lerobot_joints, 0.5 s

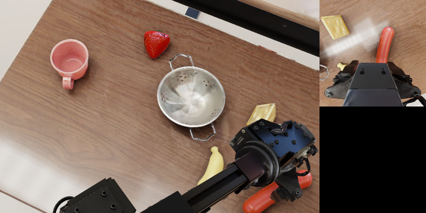R joints -30 17 19 -1 55 1, 277 -163 65, 1 -1 -100, -51 -86 0, 49. Camera 60 -95 771, 33 14 -93, 39 -92 0
{"j1.pos": -30.2, "j2.pos": 16.9, "j3.pos": 19.0, "j4.pos": -0.8, "j5.pos": 54.7, "j6.pos": 1.1, "grip.pos": 88}

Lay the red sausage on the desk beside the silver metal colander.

{"j1.pos": -34.1, "j2.pos": 22.8, "j3.pos": 15.0, "j4.pos": -0.5, "j5.pos": 53.5, "j6.pos": 4.5, "grip.pos": 89}
